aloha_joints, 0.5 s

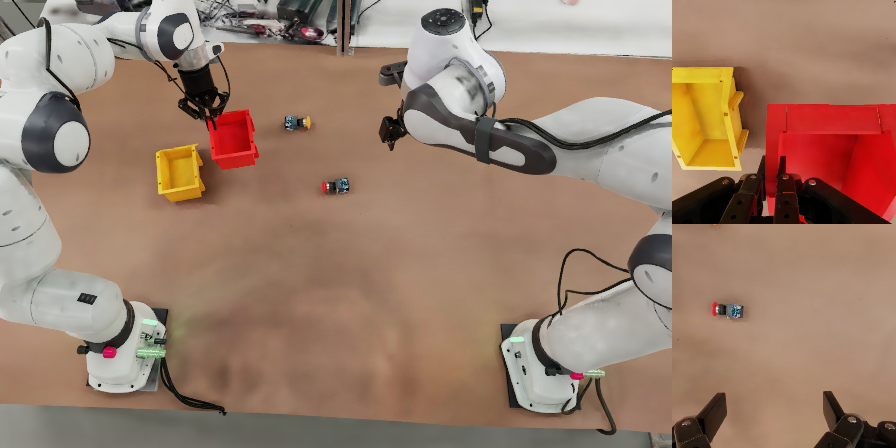R joints 28 -3 14 -116 1 114 22, 400 -160 323, 1 1 -100, 33 -94 0, 86. L joints -7 24 -8 -101 -7 105 -27, 529 350 175, -36 -9 -93, 26 -97 0, 11. Camera -186 -16 1200, 39 2 -92, 4 -100 0
[-0.130, 0.424, -0.139, -1.763, -0.122, 1.833, -0.466, 0.13, 0.485, -0.053, 0.238, -2.029, 0.018, 1.985, 0.391, 0.99]

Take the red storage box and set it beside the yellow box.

[-0.129, 0.514, -0.140, -1.797, -0.115, 1.949, -0.450, 0.00, 0.484, -0.053, 0.240, -2.029, 0.018, 1.985, 0.392, 1.00]
